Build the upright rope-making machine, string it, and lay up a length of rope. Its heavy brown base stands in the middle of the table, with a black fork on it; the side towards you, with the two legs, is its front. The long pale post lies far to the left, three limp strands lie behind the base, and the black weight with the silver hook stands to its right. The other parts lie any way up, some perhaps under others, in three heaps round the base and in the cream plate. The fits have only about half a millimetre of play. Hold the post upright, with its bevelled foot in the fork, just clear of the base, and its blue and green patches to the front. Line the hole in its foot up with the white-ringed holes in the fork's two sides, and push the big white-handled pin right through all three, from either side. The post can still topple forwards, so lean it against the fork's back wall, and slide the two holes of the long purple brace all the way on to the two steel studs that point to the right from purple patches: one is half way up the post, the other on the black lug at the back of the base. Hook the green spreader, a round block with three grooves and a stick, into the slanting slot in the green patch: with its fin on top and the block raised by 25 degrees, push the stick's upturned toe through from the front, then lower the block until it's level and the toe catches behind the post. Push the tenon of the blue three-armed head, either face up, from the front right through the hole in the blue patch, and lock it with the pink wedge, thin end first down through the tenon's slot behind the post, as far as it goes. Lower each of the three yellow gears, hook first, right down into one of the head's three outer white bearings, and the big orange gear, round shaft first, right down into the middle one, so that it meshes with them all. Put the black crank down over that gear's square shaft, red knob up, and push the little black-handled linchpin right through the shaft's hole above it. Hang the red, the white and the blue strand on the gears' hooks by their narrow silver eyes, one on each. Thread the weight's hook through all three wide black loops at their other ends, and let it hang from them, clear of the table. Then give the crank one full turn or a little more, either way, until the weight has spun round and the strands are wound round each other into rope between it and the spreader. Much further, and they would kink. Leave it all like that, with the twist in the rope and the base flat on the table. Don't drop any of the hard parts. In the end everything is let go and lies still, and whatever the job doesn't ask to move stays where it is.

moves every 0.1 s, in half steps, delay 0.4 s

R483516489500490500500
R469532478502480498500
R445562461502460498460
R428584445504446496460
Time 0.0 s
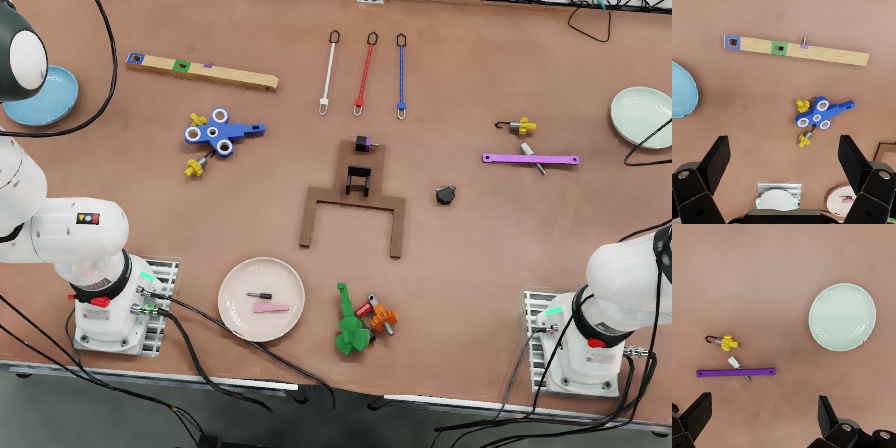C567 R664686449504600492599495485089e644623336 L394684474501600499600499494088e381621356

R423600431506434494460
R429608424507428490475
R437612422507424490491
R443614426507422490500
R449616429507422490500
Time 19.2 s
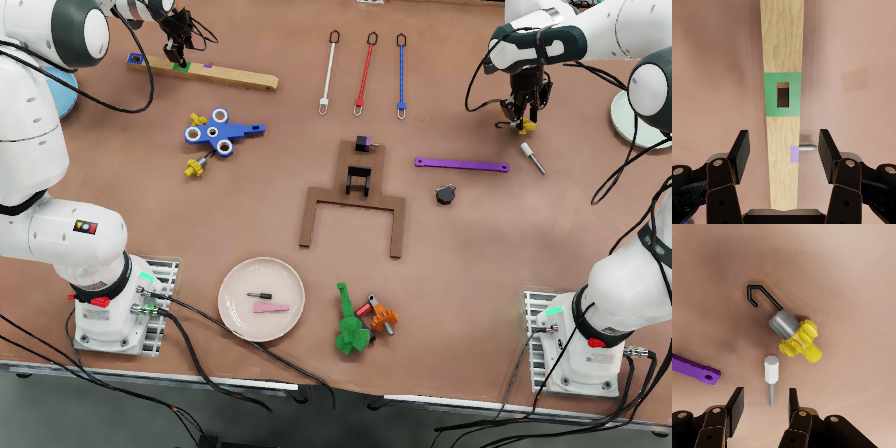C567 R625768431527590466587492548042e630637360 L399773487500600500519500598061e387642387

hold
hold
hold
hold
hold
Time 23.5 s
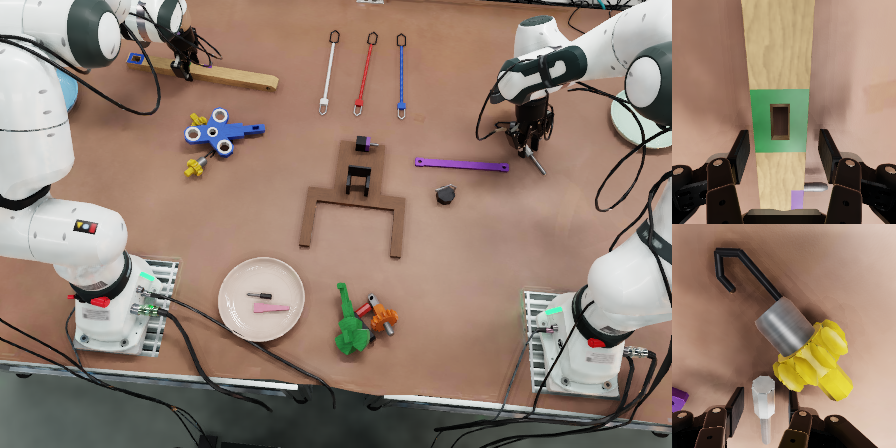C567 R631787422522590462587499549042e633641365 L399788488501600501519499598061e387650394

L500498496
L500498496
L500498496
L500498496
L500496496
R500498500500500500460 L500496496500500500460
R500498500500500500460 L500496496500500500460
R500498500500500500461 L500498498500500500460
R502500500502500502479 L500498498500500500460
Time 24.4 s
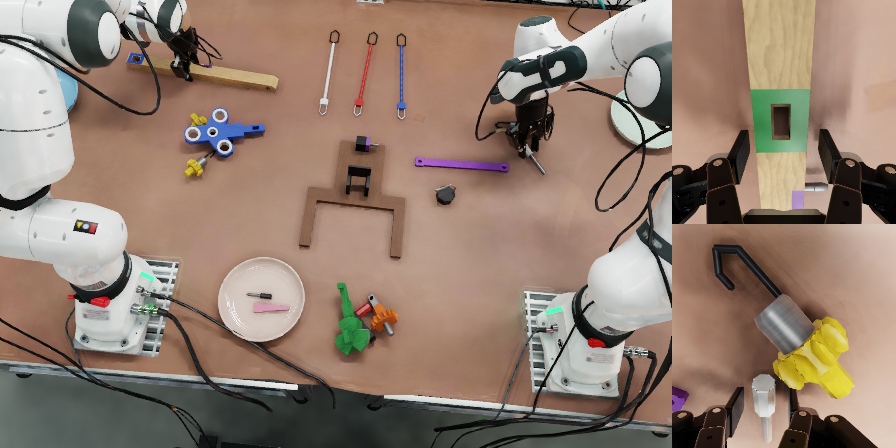C567 R631787422523590462587499549042e633641365 L399788488501600501519499598061e387650394

R502500500502500502484 L500500500500500500463
R502500500502500502484 L500498500500500500463
R500500500502500502484 L500498500500500500463
hold
hold
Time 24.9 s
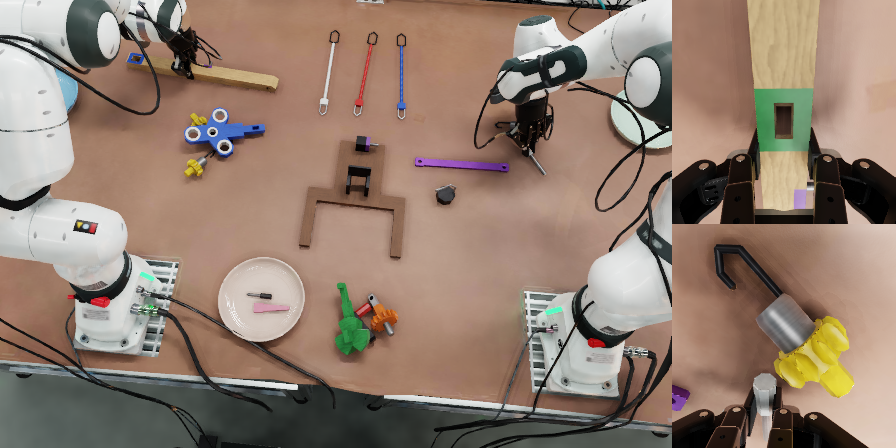C567 R631787422523590462587499549017e633641365 L399788487501600501519499598037e387649393

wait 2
R500488500 L500486502
R500474500 L500472502
R500454498 L500452502
R500438498 L500436502
R500428494 L500430502
R497426490 L498432500
R495446488494498500490 L498454500
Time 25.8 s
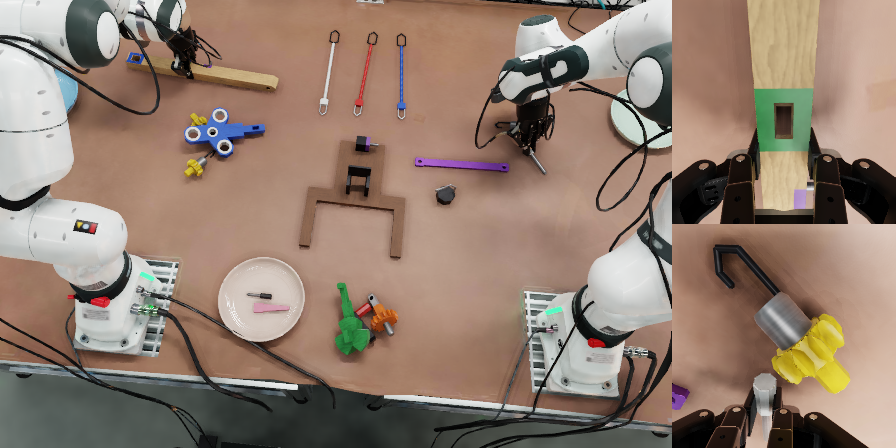C567 R632785422522590464587498549017e633640363 L399786487501600500519500598037e387648392

R493466486494498502490 L498474500
R491484485492498503490 L498492502
R491492487492498503490 L498502504
R491494487492498503490 L498502506
R489492491492498503490 L499500508
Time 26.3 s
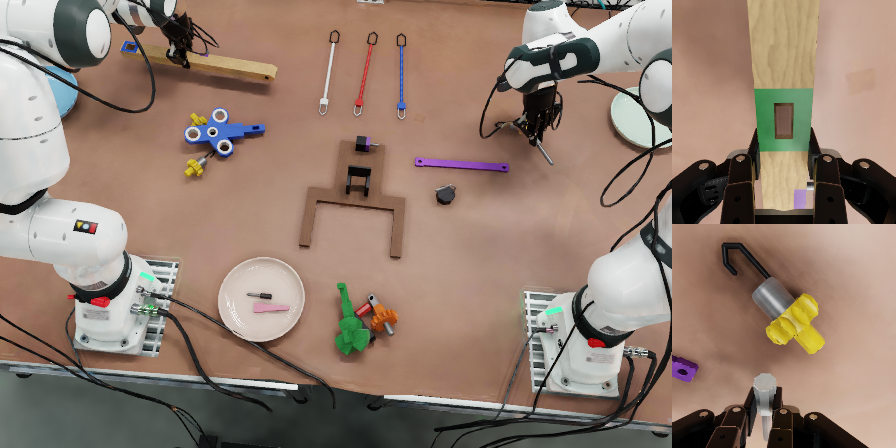C567 R632776423523591465587496548017e634636359 L399776487501600500519500598037e387643388

R490494493494500502490 L499500508
R492494499 L499500508
R494494502 L499500508
R494496504 L499500508
R496498504 L499500508
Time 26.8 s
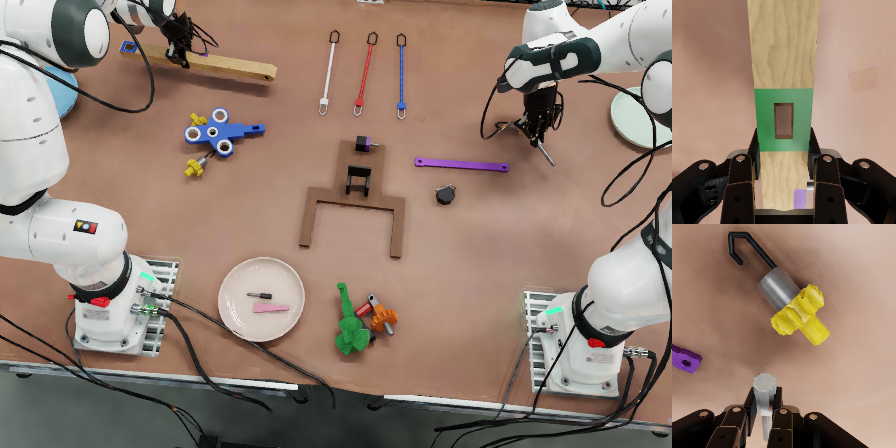C567 R632775422524590464587497549017e634635358 L399775486501600500519500598037e387643388

R496500502 L501500508
L501502508
L500502506
L500504504
L500504502
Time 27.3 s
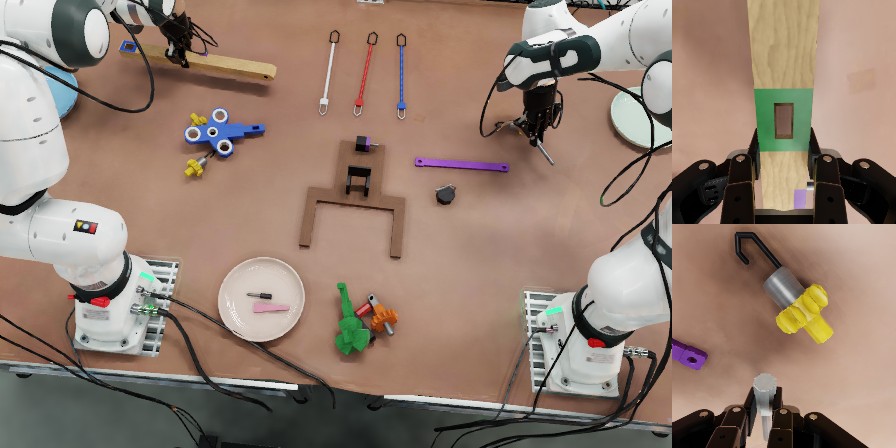C567 R632774422523590462587498549017e634635358 L399775487501600500519500598037e387643388

L502504502
L502504502
L502504502
L502504502
L502504502
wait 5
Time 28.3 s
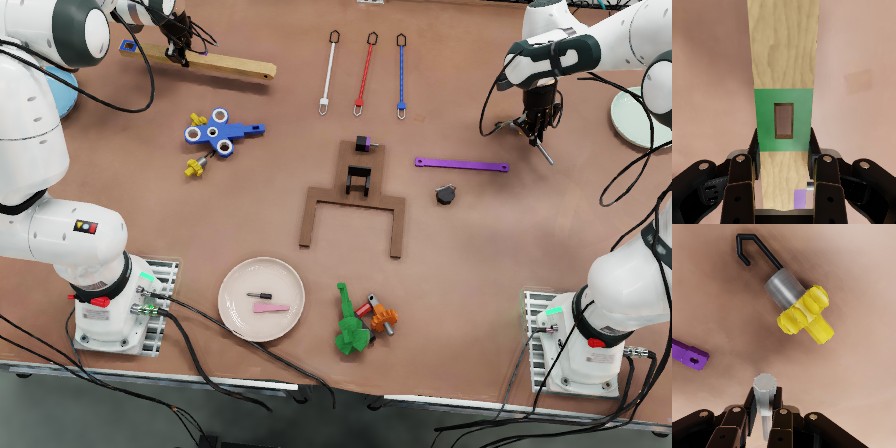C567 R631774422522590462587499549017e634635358 L399775487501600500519499598037e387643388

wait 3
R478494497498516496490 L517484491504504504490
R455486493493534492490 L539466481508506505490
R431476488489554489490 L568438464515514513490
R413470488487566485490 L586412440521516519490
R407470486485572481490 L591390420525520522490
R407470486485574479490 L590376406530520524490
R409474484485576479490 L584374398532522526490
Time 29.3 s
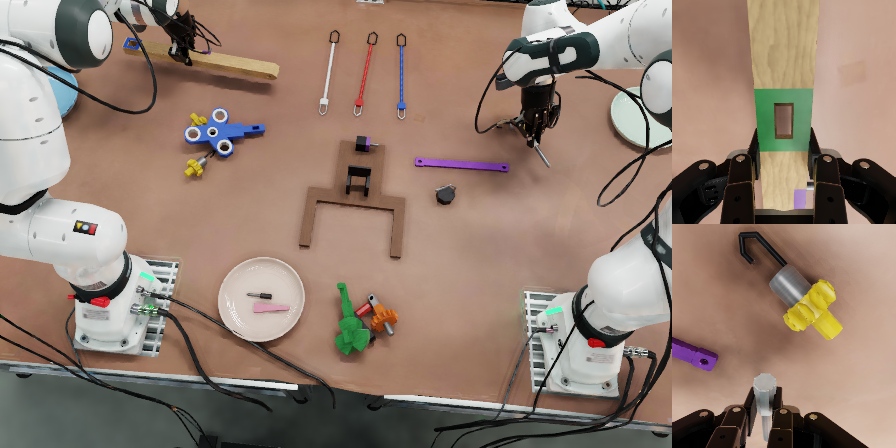C567 R627773419518588457593499537017e633636359 L404774488500600504522496597037e389641385

R413474482485576479490 L576376397536524526490
R414476477485576479490 L572380397538526526490
R416478475483576479490 L572384397538526526490
R414480473483576479490 L570388397538528526490
R414482471483576479490 L568390399540528527490
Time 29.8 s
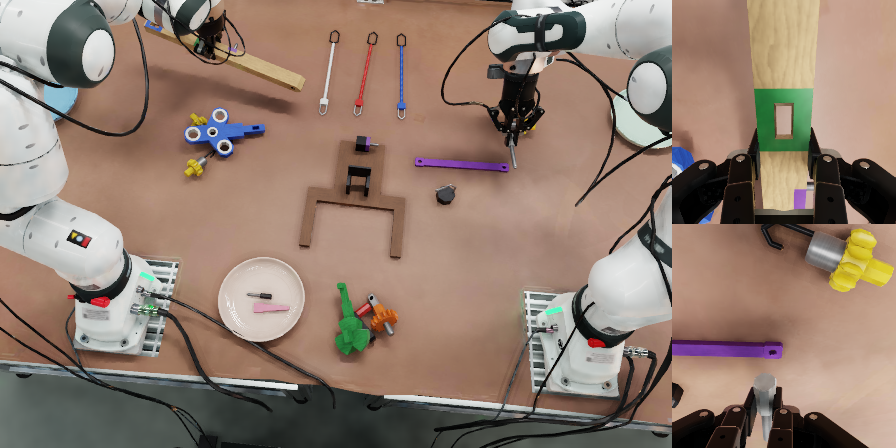C567 R610767416504583444600492495017e631638361 L423757480489597520537485592037e396632372

R414488468483578479490 L562392402540528527490
R413492460482578477490 L562394404542528527490
R415498453484578477490 L560396408542528527490
R415502451486578477490 L558396410544528529490
R412508446488578477490 L558400412544528529490
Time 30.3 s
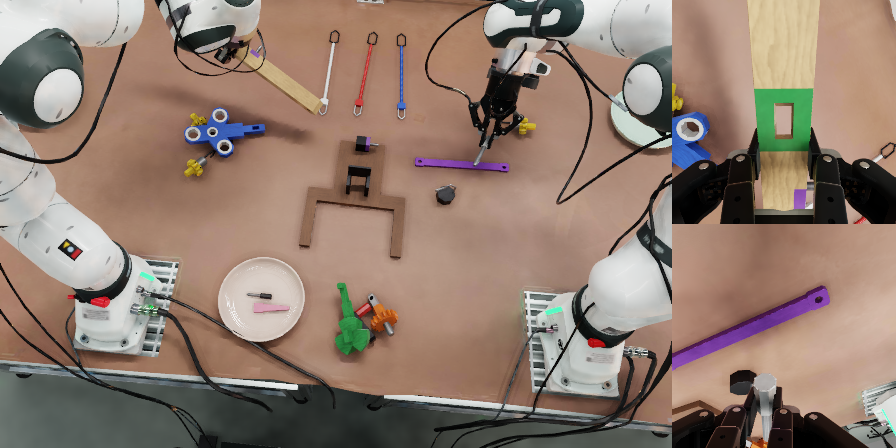C567 R590763411480576438582478447017e629638361 L443737463480586547559472576037e394622351

R412512440488578475490 L559400414546530527490
R408526434486578475490 L561404416548530527490
R405536428486578475490 L561406418548530527490
R407554426486572477490 L563408416550530527490
R411568426488568477490 L569410417550532525490
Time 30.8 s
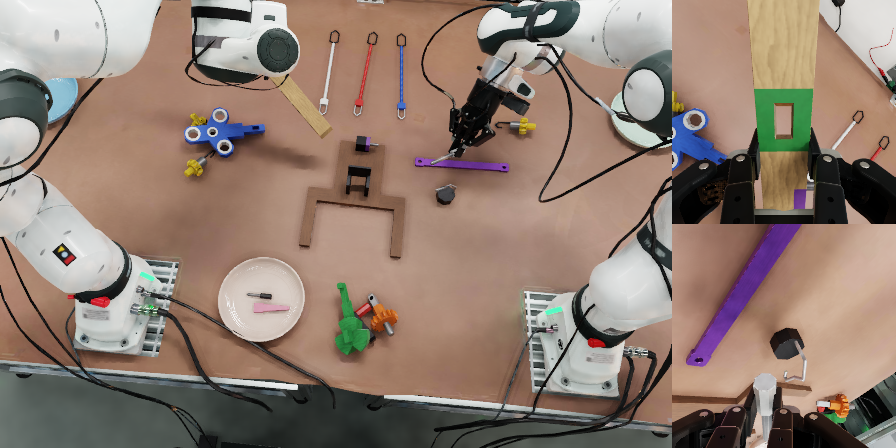C567 R570764405458571444545462419017e627636358 L459721447478569569577470556037e391618339

R432568434491554481490 L573414415550532525490
R448564445493542482490 L577418415550534525490
R476544467495526486490 L579424417550532523490
R497528488497516490490 L581434419547532521490
R508514499500508494490 L580448429543528517490
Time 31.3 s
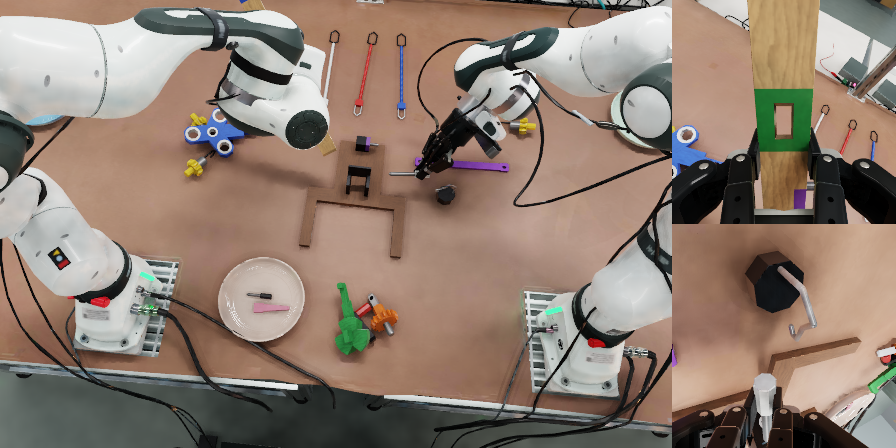C567 R549774393444572459502451413017e622634353 L475709430483547586591475532037e391618331

R512508505502506494490 L578460437539526516490
R512504503502506494490 L592472432539526516490
R512504503502506496490 L609476423541528517490
R510504499 L627486414541528517490
R508502497 L636496409537528516490
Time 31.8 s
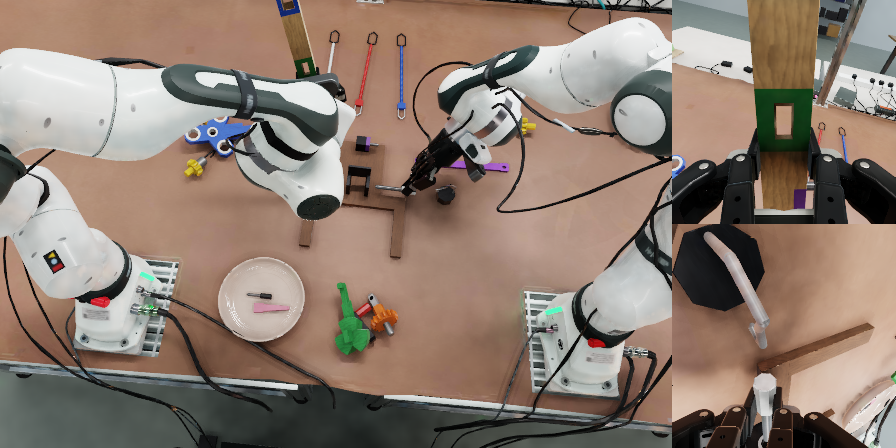C567 R545779388443573462492449414017e618634353 L488701415494527596598484511037e394618329

R506500496 L619508426531522512490
R504498498 L599516448525518508490
R502496498 L568518474518512505490
R500494500 L546514491514508501490
R500494500 L530510498512506497490
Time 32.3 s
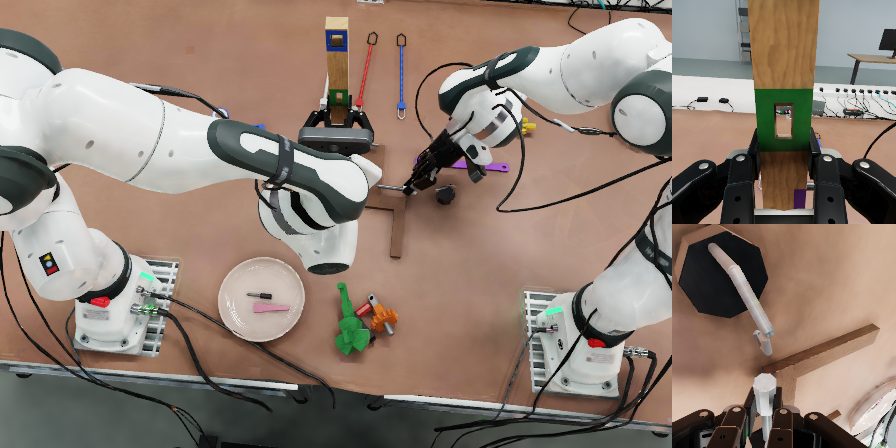C567 R546780389443574464489450414017e618634353 L507701397508507599600497492037e406622332

R500494500 L522508499512506495490
R502496498 L520496499512506493490
L520486497511508491490
L520480495509508491490
L520480495509508491490
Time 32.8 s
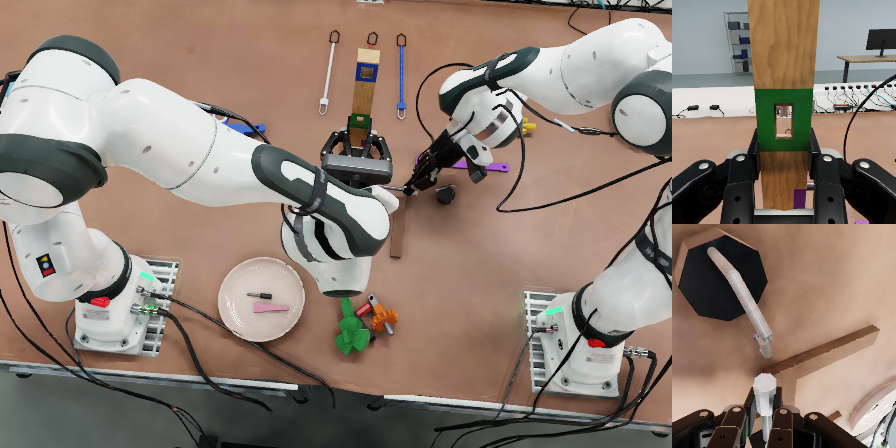C567 R546780389443574464489450414017e618634352 L513709394510504599599503490037e417626335

L520480495509508491490
L520480495509508491490
L516482495507506492490
L510488497506504494490
L504492498
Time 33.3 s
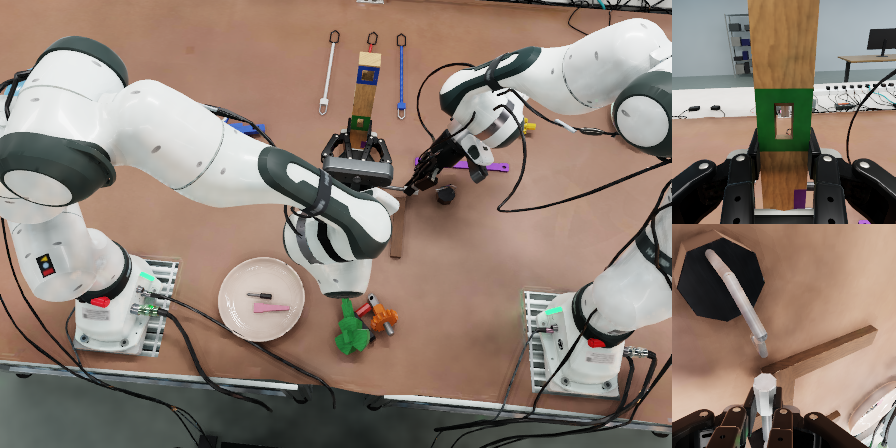C567 R546779389443574464489450414017e619634352 L513710394510503599599503490037e418628336

L500496502
hold
L498500504
L498500504
hold
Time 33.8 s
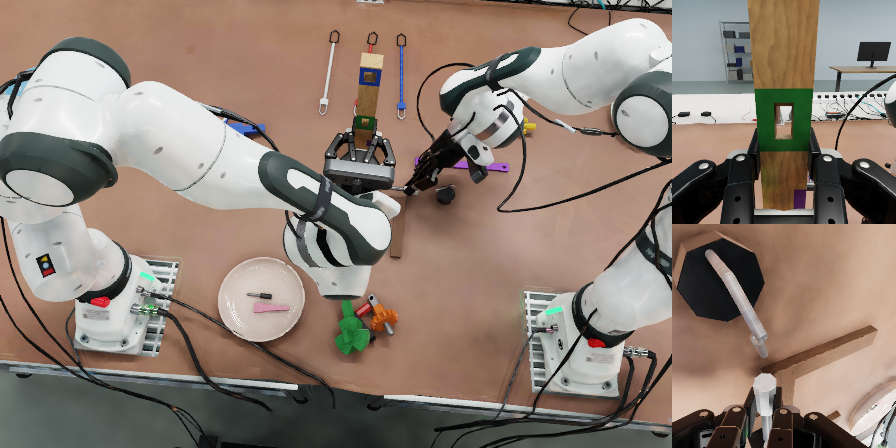C567 R546779389443574464489450414017e619634352 L515708393513499599599499487037e419628336

hold
hold
hold
hold
hold
R490500501 L502504502
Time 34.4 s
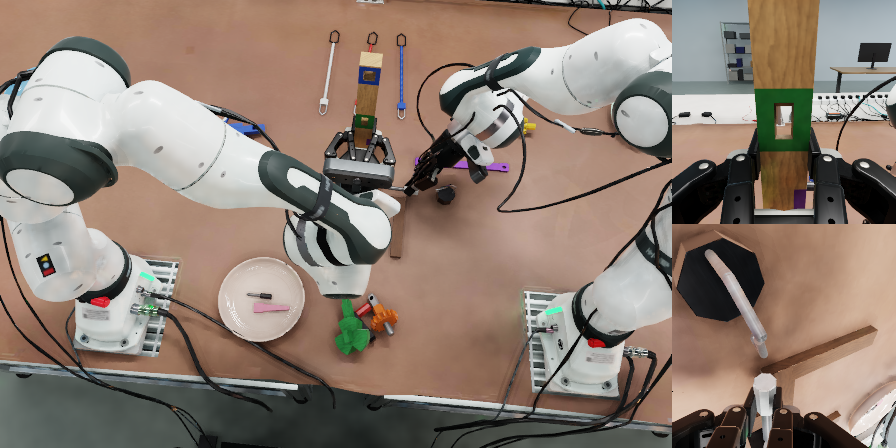C567 R546779389443574464489450414017e618634352 L515707393513498599599499487037e419628337

R482498501500498502490 L502510504
R476498502 L502512504
R472498504500498504490 L502516504
R472500504 L502516504
R474502506 L502514504
R476504506 L502512502
R476506506 L502510502
R476506506 L500510502
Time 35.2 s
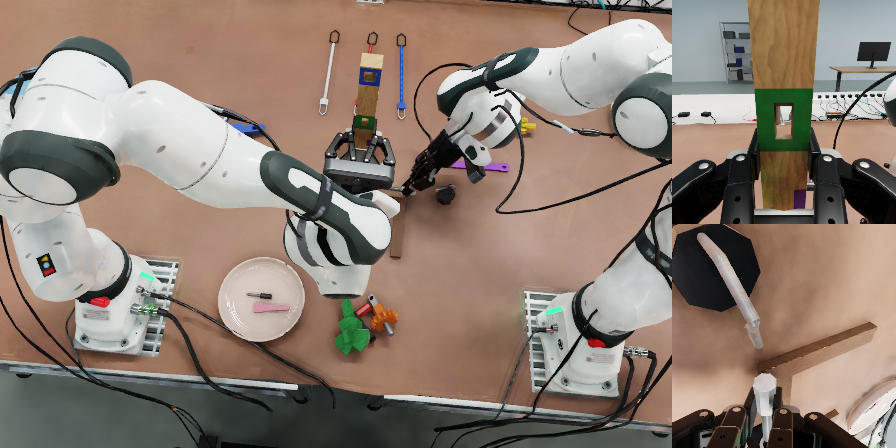C567 R544779388443574464490450414017e618634351 L515709394513499599599500487037e420628337

R476508506 L500510502
R478510505 L500510502
R482510505 L500510502
R484510505 L500506502
R486510505 L500504502
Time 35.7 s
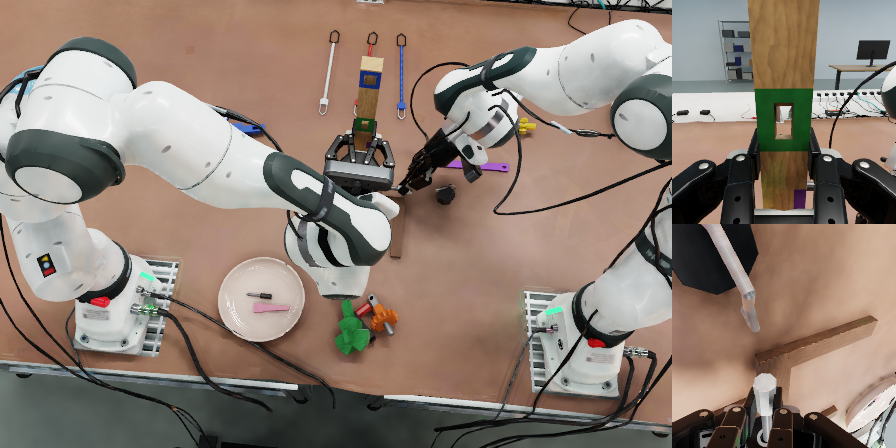C567 R542778389443574464491451413017e617634351 L516711394514499599599500486037e421629338

R486510505
R488510505
R492508507
R492504507
R498500504
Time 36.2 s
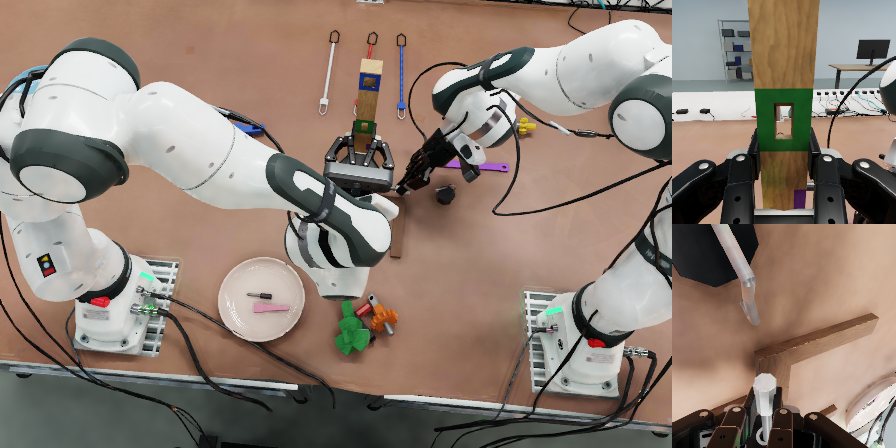C567 R541778389442573464491451413017e617634352 L515712394514499599599500486037e421629338

R504498502
R508498501
R508498499
R508498499
R508498499
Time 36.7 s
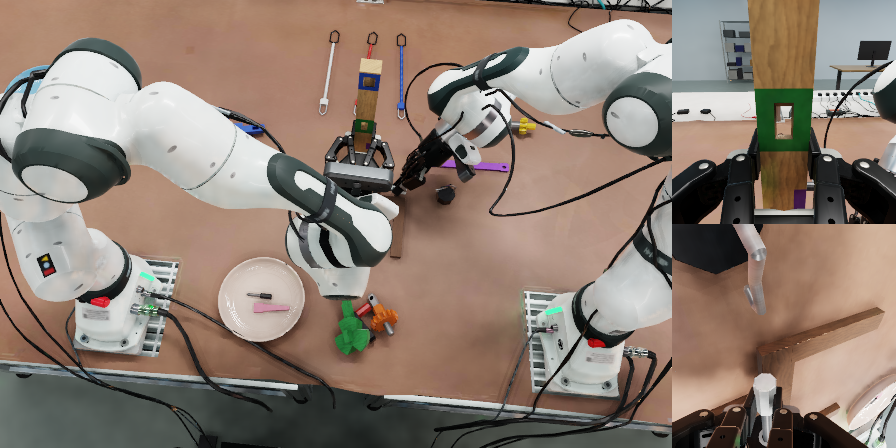C567 R539779389442573463491450414017e616636353 L515712394513499599599500487037e422630338

R508498499
R508498499
R508498499
R506498500
R506498500
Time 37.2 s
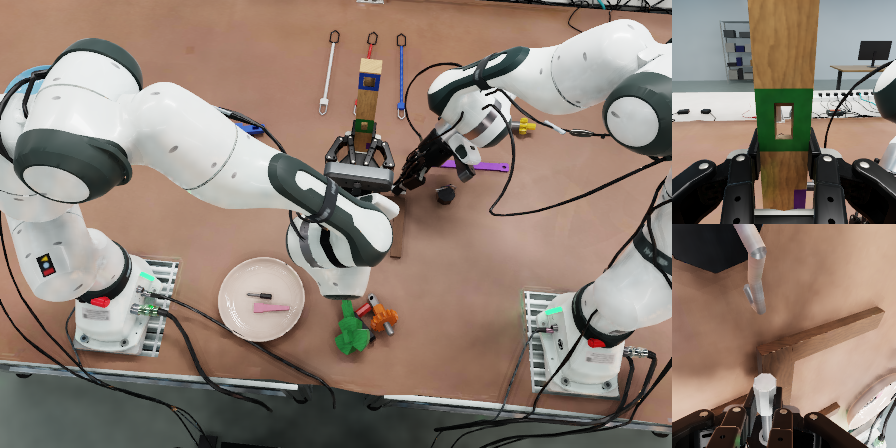C567 R539779389442573463491449414017e616636353 L515712394513499599599500487037e422630338

R506498502
R504498502
hold
hold
hold
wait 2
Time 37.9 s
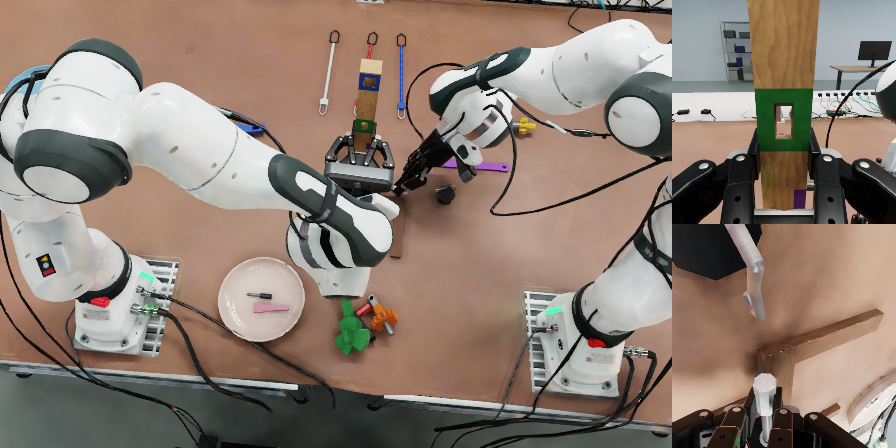C567 R540779389442573464490450414017e616636353 L515712394513499599599500487037e422630338

hold
L502504500
L502510502
L500514502
L500520502
L500526504
L500526504
L500530506
L501530508
L503526508
L503522508
L503520508
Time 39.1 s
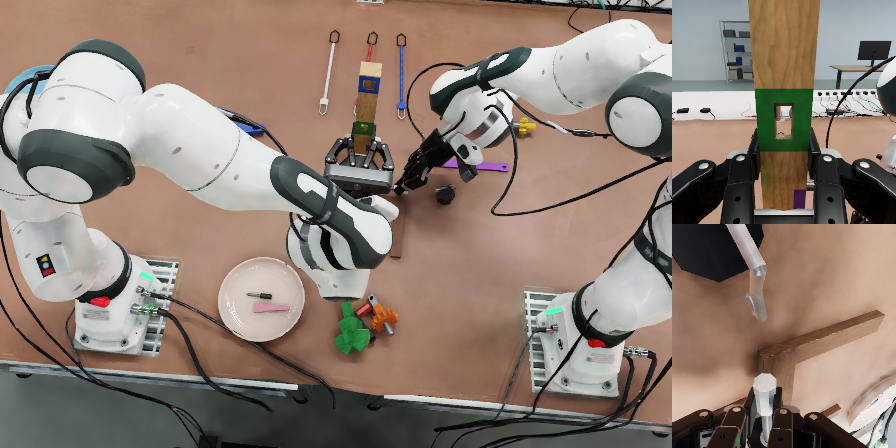C567 R540779389442573464490450414017e617635353 L515714394513499599599499487037e423631338

L501520508
L501520508
L501520510502500502490
L501518510
L501516510
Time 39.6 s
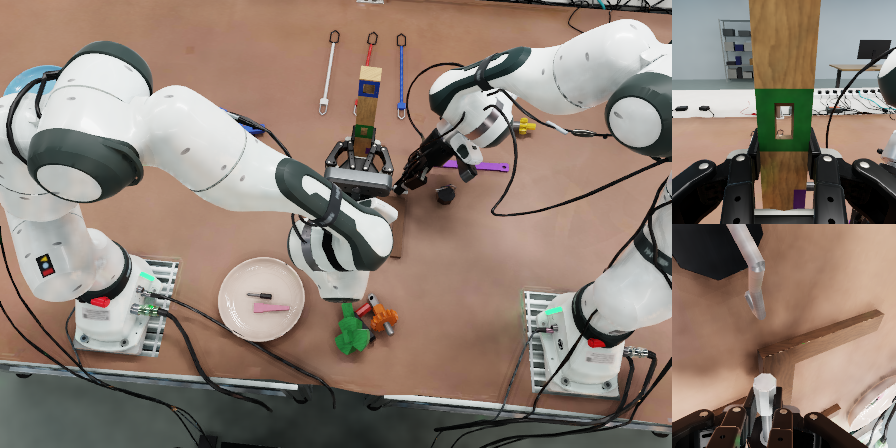C567 R540779389442573464490450414017e617635353 L516717394513499599599499487037e425632339

L501512510
L499510508
L499508508
L498508506
L498506506
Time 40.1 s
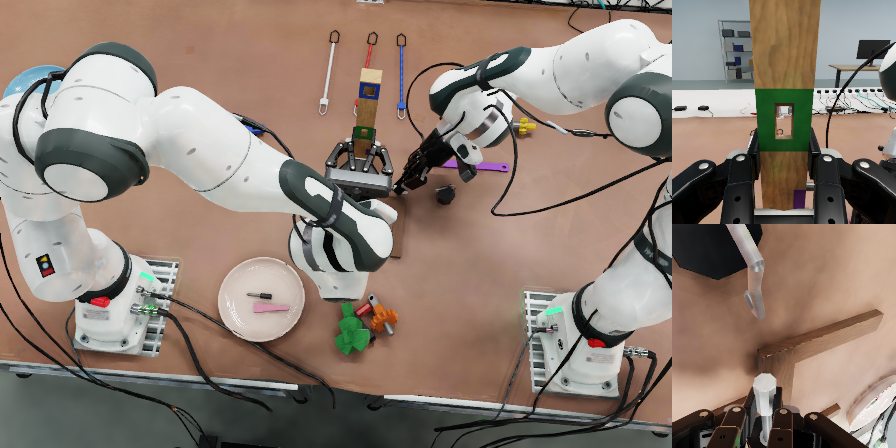C567 R540779389442573464490450414017e617635353 L516719395514499599599500486037e426633340

L498506504
L498504502
hold
hold
hold
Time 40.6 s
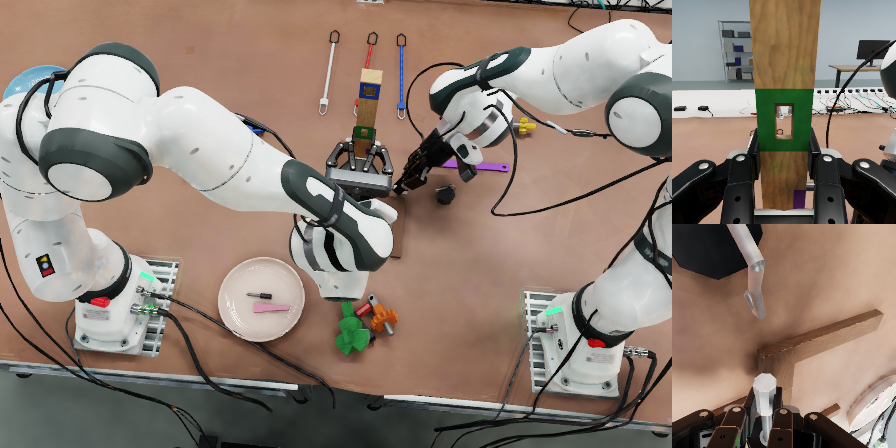C567 R540779389442573464490450414017e616635353 L516720395514498599599500486037e427633340

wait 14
R498500500
R494500500500502502490
R490500501
R486500501 L498500500
R484500501
R482500503 L498502500
R484500501
R486500501 L498504500502500500490
R488502501 L498504500
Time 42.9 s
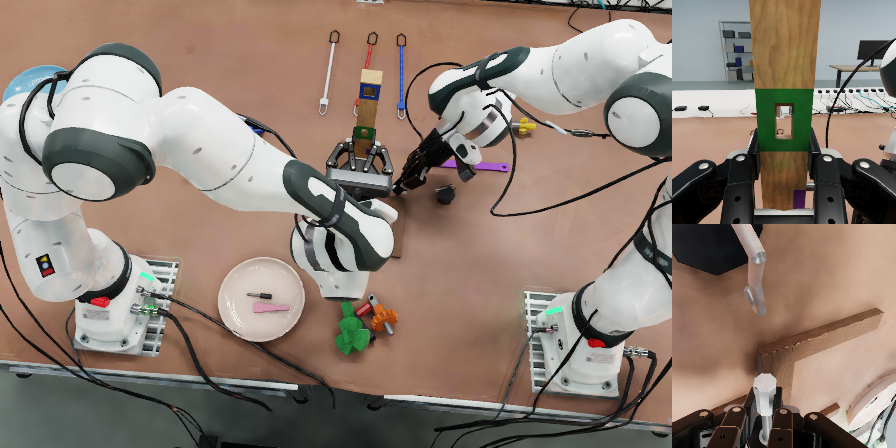C567 R539779389442573464491450414017e616636353 L516720395513498599599500487037e427634340

R488502501 L498506500
R486502501 L498506500
R486502501 L498506500
R486502501 L498508500
R486502501 L498508500
R484502501 L498508502
R484502501 L498510502
R484502501 L498510504
R484502501 L500510504
R484502501 L500510504
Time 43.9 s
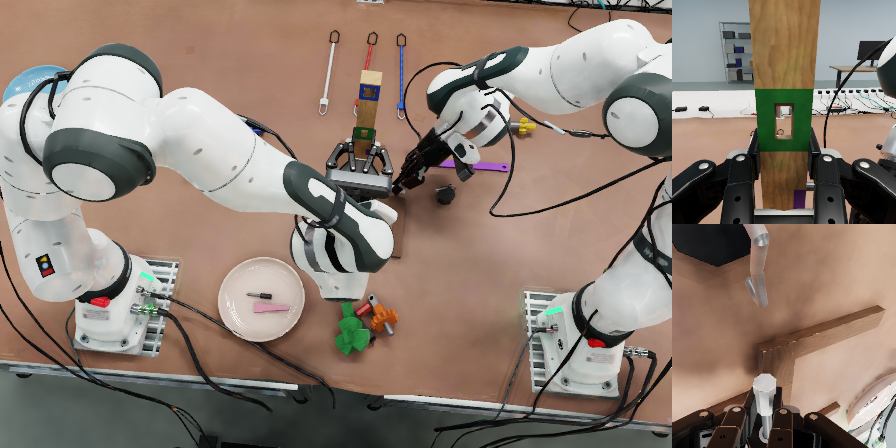C567 R538779390442573464491450414017e616636353 L516720395513497599599500487037e427634340

R484502501 L500510504
R484502501 L500510504
R484502501 L500510502
R484502501 L500510500
R484500501 L500508500
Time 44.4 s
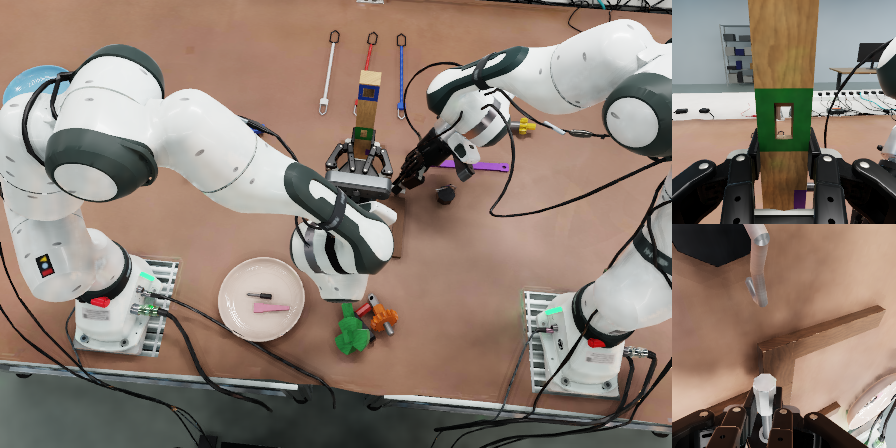C567 R538779390442573464491450414017e616636353 L516720395513496599599500487037e428634340

R484500501 L500508500
R484500501 L500508500
R484500501 L500508500
R484500501 L500508500
R492500501 L500510500
R498500498500504502490 L502510500
R502500498 L502510500
R498500498 L502510500
R494500498 L502510500
R492500499 L502502500
R490500499 L502498500
R490500499 L502500500
R488500499
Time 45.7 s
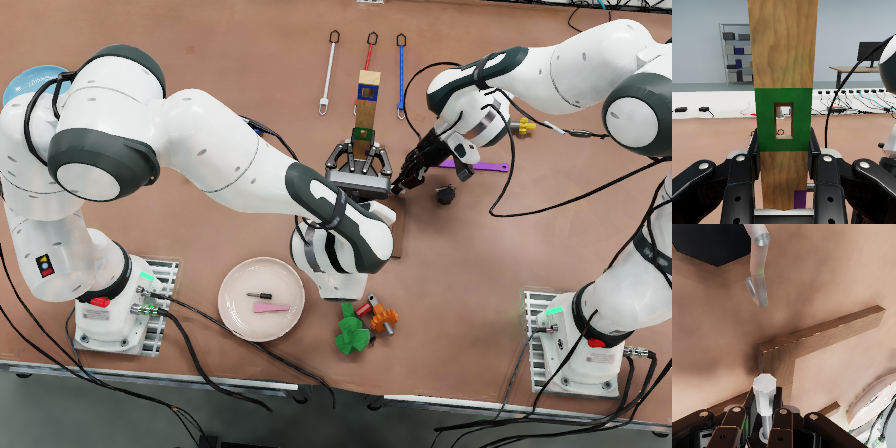C567 R538779390442573464491450414017e616636353 L516722396514497599599500486037e428635341

R488500499 L502502500
R486500501 L502504500
R486500501 L502504500
R486500501 L502506500
R486500501 L502506500
R484500501 L502506500
R484500501 L502508500
R484500501 L502508500
R484500501 L502508500
R482500501 L502508500
R482500501 L502508500
R482500501 L502508500
R482500501 L502508500
R482500501 L502508500
R482500501 L502508500
R482500501 L502508498
R482500501 L502508498
R482500501 L502508498
R492500499 L502506498
R500500498500506504490 L502506498
R502500498500506504490 L502506498
R498500498500504504490 L502504498
R496500498 L502502498
R492500499 L502500498
R490500499 L502498498
R488500499 L502496498
R488500501 L502492498
